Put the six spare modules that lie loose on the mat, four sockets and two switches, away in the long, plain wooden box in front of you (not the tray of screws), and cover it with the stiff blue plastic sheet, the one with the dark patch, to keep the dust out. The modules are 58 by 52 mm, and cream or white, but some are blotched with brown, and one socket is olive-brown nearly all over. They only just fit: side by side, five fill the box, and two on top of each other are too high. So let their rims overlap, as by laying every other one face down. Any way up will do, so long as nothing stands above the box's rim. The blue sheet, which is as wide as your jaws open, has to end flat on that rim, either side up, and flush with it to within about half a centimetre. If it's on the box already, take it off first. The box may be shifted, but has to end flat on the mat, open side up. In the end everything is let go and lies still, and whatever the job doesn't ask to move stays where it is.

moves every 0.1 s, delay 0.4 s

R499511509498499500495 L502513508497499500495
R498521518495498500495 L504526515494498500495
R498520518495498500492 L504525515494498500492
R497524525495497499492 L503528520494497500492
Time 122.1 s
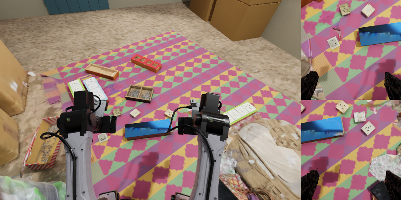C549 R549645333500589546600501498094 L453645333501588547600499500094

R497524527496497498492 L502528522495496500492
R497529530495497498492 L504535525494495500492
R498532533494498498492 L505539527492495500492
R499533534494498498492 L505539528492495500492
R498532533495498498492 L504538527493495500492
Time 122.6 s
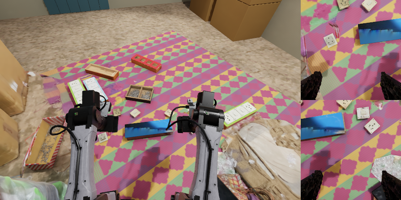C549 R548652338498592540600502501083 L454653337501592540600498501082

R498532532495498498492 L504539526493495500492
R497532532495498498492 L505540525492495500492
R497532532494497497492 L506540525492495501492
R497530533495497497492 L506540525492495501492
R497527535496497497492 L506539524492495501492
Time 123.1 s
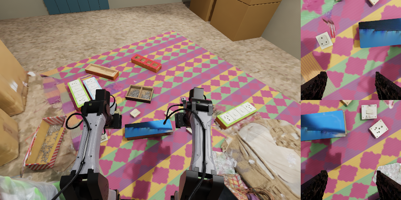C549 R546665349497595530600502506068 L456668347501596529600498505067

R498524536497497497492 L505538524492495500492
R497525536496497497492 L505535524493495500492
R497528535495496497492 L505531524494495501492
R496528532494496498492 L505527522495496501492
R497528526494496498492 L504525517496497501492
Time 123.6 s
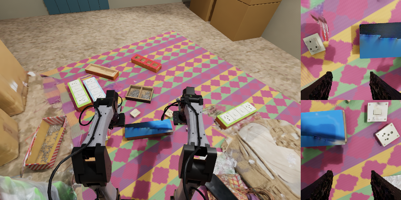C549 R545680360496598519600502509053 L459685355500599516599498510053

R497525520494496498492 L503522511497498501492
R497522514494496498492 L502517508498498501492
R497519511495496498492 L502515506499498501492
R497512506496497498492 L502511503498499501492
R497511502496497498492 L501509501498499501492
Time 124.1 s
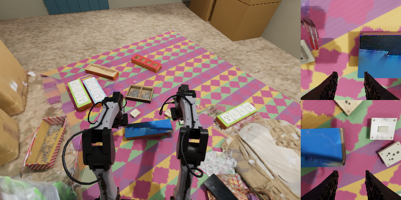C549 R544692373497599512599502512039 L460699362500600507599499515038

R498510501496498498492 L502507498497500501492
R498512501496498498492 L502506497497500501492
R498513501496498498492 L502506496496500501492
R498513501497498498492 L502506496496500501492
R498512502497497498493 L501505497497500501493
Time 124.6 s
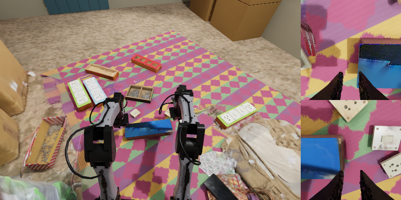C549 R543698377497600509599502514024 L460702365500600508599499516023

R498513501497497498494 L500502498498500501495
R498512501497498498495 L499499499499500500495
R498510501498498498495 L499498499499500500495
R498507500498498498495 L500498499
R498507500498498499500 L500498499
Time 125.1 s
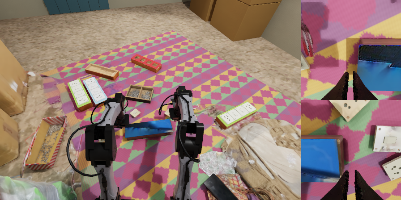C549 R543701377497600507599502514010 L461704365499600506599500516008

R498507498497498499500 L500499498
R498507498497498499500
R498506498497499499506
R499503499
hold
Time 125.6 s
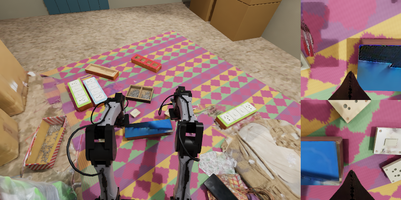C549 R543702378497600507599501515000 L460704365499600506599500516000

R501497501
R501497500
R500499498
R500500497
R500500497
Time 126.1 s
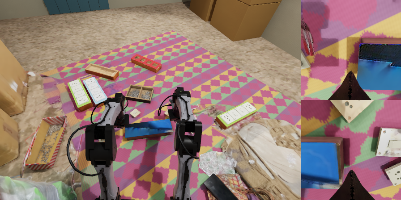C549 R543704378498600505599501516000 L460704364499600505599500516000

R500500497
R500500497
R500500498
hold
hold
hold
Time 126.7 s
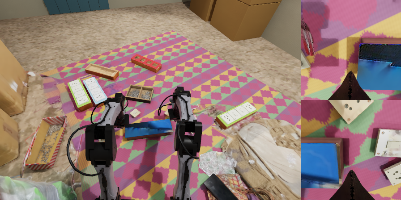C549 R543704379498600506599501516000 L460704364499600505599500516000

hold
R499506498 L499505498
R497511496 L497510496
R497511496 L497510496
R497512497 L497512497
R497508502504499500500 L498510500
R496508502504499499500 L498510501
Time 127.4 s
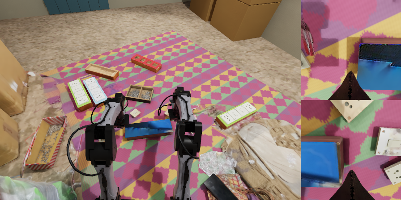C549 R543704378498600505599501516000 L460704364499600505599500516000

R497505503505500499500 L498509501
R497503505506500500500 L498509501503500500500
R499500505506500500500 L498507501
R499498506506500500500 L498507501
R499497506506500500500 L498505502503500500500
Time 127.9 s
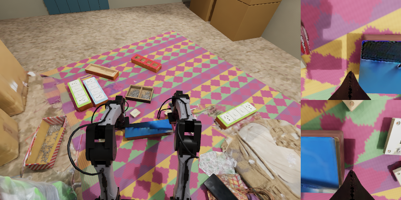C549 R542711374498600500599502517000 L461708362499600503599500516000

R499496505506500500500 L498504502503501500500
R499495504506500500500 L498503502
R499493505506500500500 L497501502
R499492505506500500500 L497501502
R499490506506500500500 L498501501
